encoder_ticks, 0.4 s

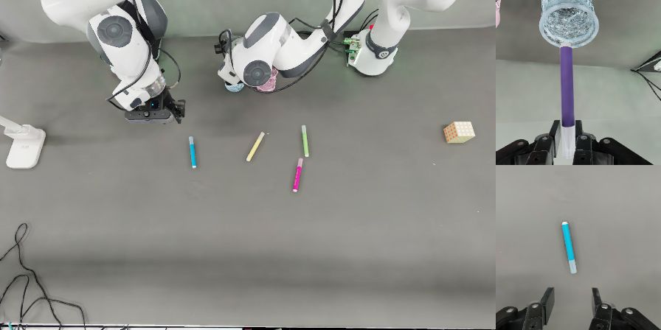R joints 26 -8 10 -139 1 132 37, 375 -246 209, 0 0 -100, 0 -100 0, 44. L joints -26 24 -37 -112 -48 109 -50, 86 -57 248, -83 -25 -50, 27 -96 5, 18. Camera 799 32 942, -34 -4 -94, 0 100 -4
2345,1954,2162,462,2065,3546,2467,44,1752,2318,1631,772,1501,3289,1475,18

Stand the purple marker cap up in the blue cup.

2345,1953,2162,461,2065,3546,2467,44,1741,2322,1614,717,1427,3350,1477,0
